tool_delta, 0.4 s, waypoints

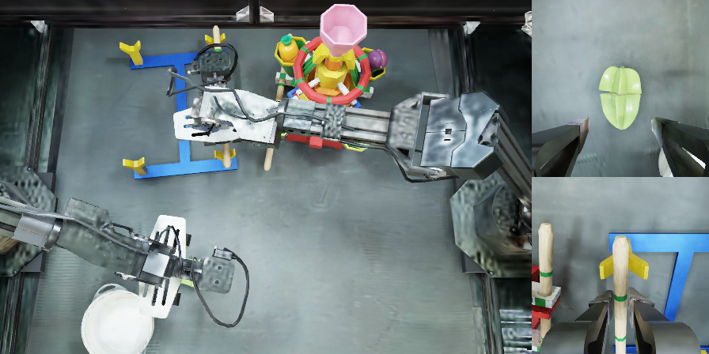R -71 836 300, -1 98 18, -99 1 -10, 11. L -148 839 60, 10 99 -1, -15 0 -99, 60. Camera 908, 0 97 26, 100 0 0

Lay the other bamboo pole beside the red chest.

R491502456499500501489 L500500500500500500501
